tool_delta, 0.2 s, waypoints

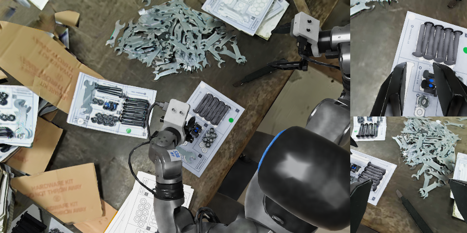R 234 755 312, -81 57 12, 19 6 98, 82. L 33 891 171, 40 70 59, 91 -19 -38, 29. Camera 968, 0 98 19, 100 0 0

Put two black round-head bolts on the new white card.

R500500500 L520509548499484513499
